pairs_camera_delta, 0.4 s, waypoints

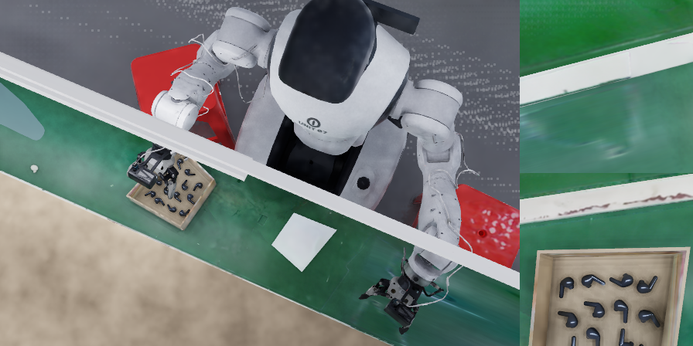R -296 41 1743, -34 81 47, -86 -47 19, 120. L 315 373 1689, -51 76 41, -79 -60 14, 120. Camera 1905, 0 -24 -97

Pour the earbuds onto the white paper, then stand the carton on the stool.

R: position x=+13 y=-23 z=+58 rotation rx=+0.6 ry=+0.3 rz=+3.4
